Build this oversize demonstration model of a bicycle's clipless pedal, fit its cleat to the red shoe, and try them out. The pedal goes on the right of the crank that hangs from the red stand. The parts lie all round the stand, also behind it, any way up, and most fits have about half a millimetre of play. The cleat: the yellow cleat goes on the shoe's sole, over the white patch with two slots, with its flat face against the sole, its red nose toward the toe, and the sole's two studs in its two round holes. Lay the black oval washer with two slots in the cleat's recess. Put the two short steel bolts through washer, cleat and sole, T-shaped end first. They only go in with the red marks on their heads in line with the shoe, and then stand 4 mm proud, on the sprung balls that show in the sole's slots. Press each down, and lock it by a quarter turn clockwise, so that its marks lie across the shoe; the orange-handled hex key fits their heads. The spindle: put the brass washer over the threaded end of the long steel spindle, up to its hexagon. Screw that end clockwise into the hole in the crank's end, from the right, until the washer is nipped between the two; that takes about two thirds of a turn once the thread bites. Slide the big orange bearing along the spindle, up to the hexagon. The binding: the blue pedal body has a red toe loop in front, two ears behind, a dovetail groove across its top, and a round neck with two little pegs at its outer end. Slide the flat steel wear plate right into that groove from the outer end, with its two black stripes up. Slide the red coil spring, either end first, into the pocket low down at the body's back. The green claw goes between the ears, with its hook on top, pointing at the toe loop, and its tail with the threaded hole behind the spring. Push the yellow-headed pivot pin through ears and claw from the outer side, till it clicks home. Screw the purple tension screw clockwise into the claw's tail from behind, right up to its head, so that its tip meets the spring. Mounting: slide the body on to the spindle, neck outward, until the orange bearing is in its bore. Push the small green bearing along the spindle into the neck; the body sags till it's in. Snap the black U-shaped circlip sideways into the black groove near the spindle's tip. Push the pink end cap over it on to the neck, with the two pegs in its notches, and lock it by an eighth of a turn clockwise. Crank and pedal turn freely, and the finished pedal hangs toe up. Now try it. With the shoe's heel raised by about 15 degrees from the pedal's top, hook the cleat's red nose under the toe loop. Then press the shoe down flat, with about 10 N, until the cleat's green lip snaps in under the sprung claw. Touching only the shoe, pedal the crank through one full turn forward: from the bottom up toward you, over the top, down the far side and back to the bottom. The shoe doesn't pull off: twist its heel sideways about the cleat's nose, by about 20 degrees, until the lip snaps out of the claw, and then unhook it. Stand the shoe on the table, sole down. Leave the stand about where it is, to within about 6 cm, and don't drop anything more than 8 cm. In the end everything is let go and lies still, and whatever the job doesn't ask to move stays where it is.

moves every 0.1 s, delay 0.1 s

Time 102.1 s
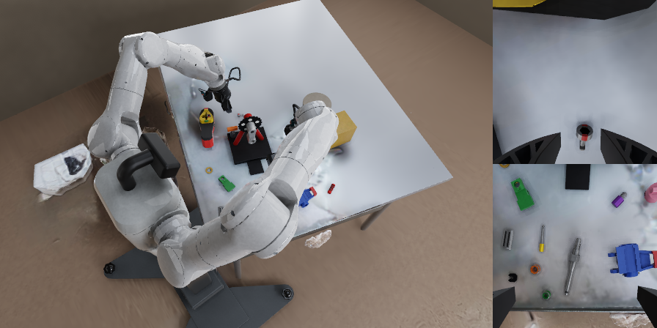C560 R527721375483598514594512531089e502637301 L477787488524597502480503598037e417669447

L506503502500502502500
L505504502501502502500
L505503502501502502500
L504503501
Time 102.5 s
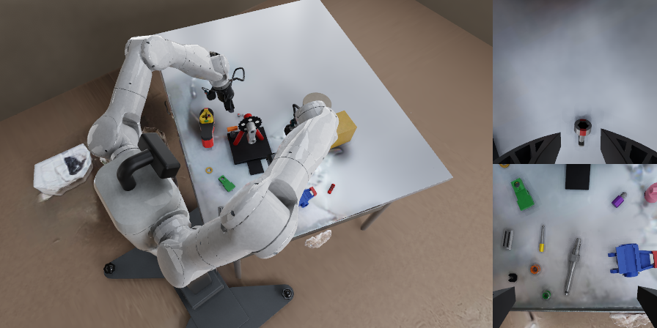C560 R527721375483598514594512531089e502637301 L479788489521598502482502598037e421671447

L504502501500502501500
L503503501
L504502501501502501500
L503502500
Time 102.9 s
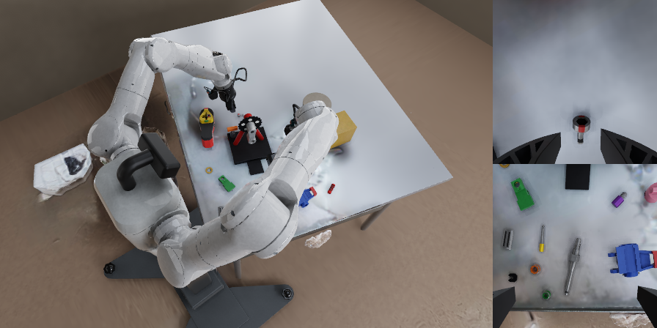C560 R527721375483598514594512531089e502637301 L481788490520598502484501599037e423672446

L503502500500501501500
L503502501500501502500
L503502501
L504502501501502501500
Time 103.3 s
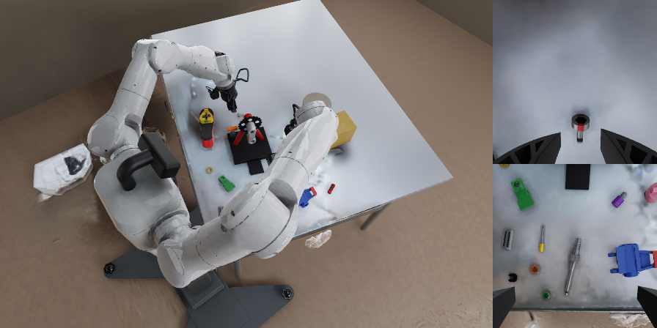C560 R527721375483598514594512531089e502637301 L482789490519598502486501599037e425673446

L503502501
L504502501
L503502501500501501500
L502502500
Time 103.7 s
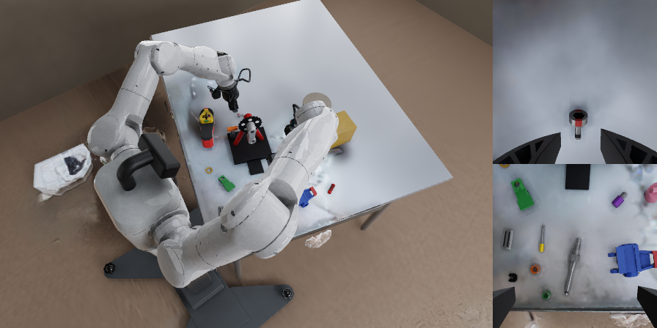C560 R527721375483598514594512531089e502637301 L483789491518598502487500599037e427674446

L502501500
hold
hold
hold
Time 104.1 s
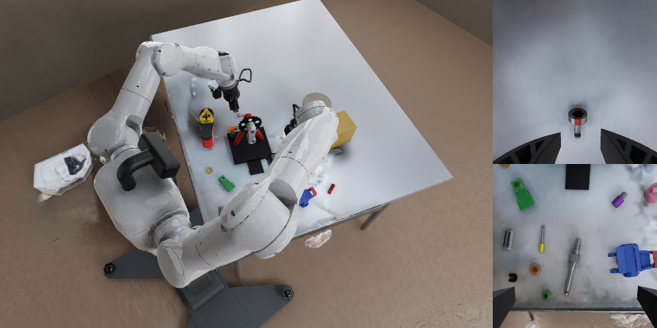C560 R527721375483598514594512531089e502637301 L484789491517598502488500599037e428675446

hold
L500505500
L501508500
L501507500
L502506500
L502507500
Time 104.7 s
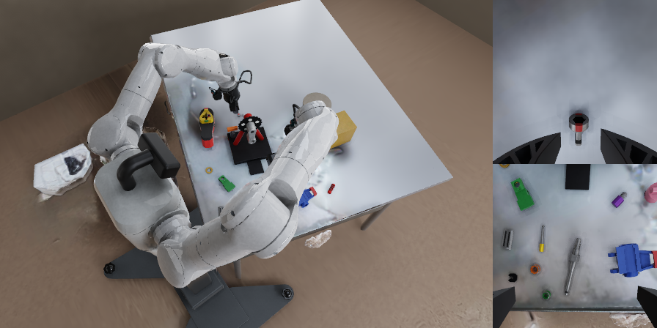C560 R527721375483598514594512531089e502637301 L484792491517599502488500599037e429677446

L502507500
L501507500
L502506500
L502506500
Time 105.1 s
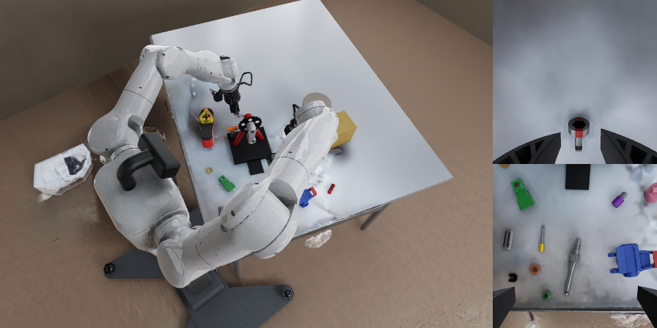C560 R527721375483598514594512531089e502637301 L485795491517599502488500599037e430679446

L502505500
L501503500
L501503501
L501503501
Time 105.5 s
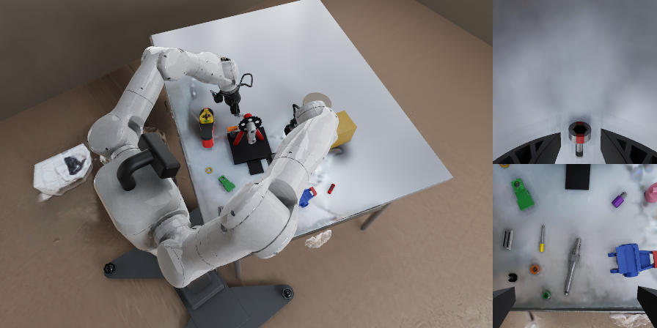C560 R527721375483598514594512531089e502637301 L485796491517599502488500599037e430680446

L501504500
L502504500
L502504500
L501503500
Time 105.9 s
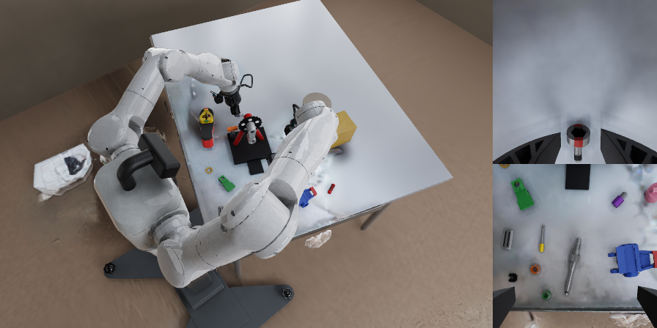C560 R527721375483598514594512531089e502637301 L485798491517599502488500599037e431681446

L501503500
L502504500
L502503500
L501503500
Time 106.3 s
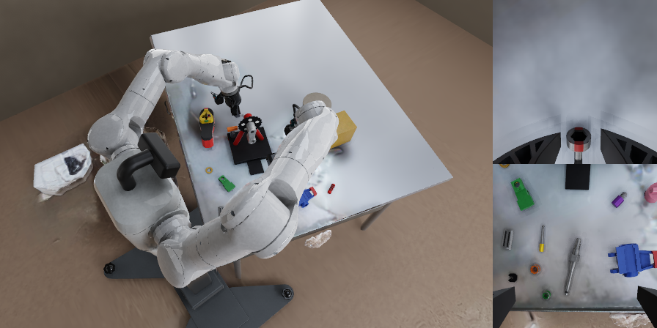C560 R527721375483598514594512531089e502637301 L485799491517599502488500599037e431682446

L501503500
L501503500
hold
hold
